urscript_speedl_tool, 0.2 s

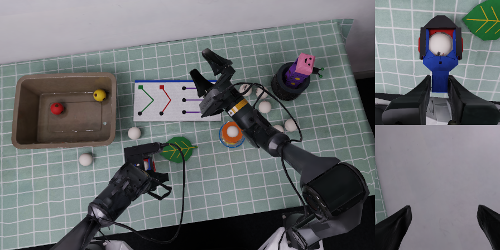R 32 753 334, -62 -6 78, 32 -93 17, 86. L -124 880 44, -3 100 4, 98 2 18, 23. Camera 1002, 0 97 23, 100 0 0

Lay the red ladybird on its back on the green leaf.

speedl(in_tool([0.002, -0.001, 0.004, 0.00, 0.00, 0.00]), a=5) # right
rq_move(36) # right
speedl(in_tool([0.011, 0.099, 0.062, 0.23, 0.60, 0.09]), a=5) # left
rq_move(224) # left
